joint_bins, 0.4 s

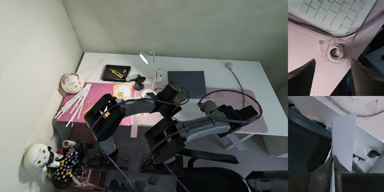R joints -66 74 63 -58 -19 -100, 140 -395 163, 44 -18 -88, 51 -75 41, 3. L joints -48 94 58 -17 4 7, 258 -160 75, 35 -49 -80, -82 -57 -1, 57. Camera -163 -49 856, 55 4 -83, 8 -100 1

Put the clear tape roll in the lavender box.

128 128 128 128 128 128 0 126 131 130 129 128 129 171
